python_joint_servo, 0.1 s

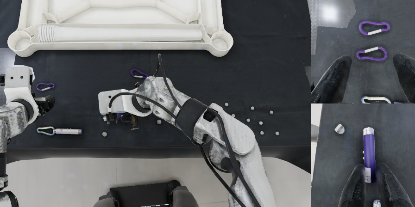R joints -86 -23 76 36 31 30 51, 315 36 20, -4 46 -88, 100 6 -2, 13. L joints -53 47 -9 20 -61 71 15, 368 239 41, 48 -2 -88, -3 -100 0, 54. Camera 149 -8 719, 26 -5 -96, -11 -99 3
right.servo_j([-1.509, -0.408, 1.332, 0.629, 0.541, 0.518, 0.888])
right.gripper.move(0.013)
left.servo_j([-0.919, 0.824, -0.149, 0.353, -1.064, 1.246, 0.257])
left.gripper.move(0.054)

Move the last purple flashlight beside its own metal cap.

right.servo_j([-1.505, -0.418, 1.322, 0.637, 0.545, 0.514, 0.878])
right.gripper.move(0.000)
left.gripper.move(0.053)
